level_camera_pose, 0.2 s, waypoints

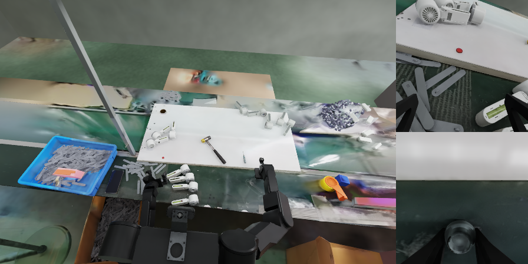R 444 1176 539, 2 99 13, 100 -1 -7, 33. L -244 1111 526, 10 38 92, 96 -28 2, 99. Camera 1167, 1 78 62, 100 -2 0
R611794385502599513600499493033 L439778382510538592596472502099

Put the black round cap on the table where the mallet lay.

R612788383502599514600499493012
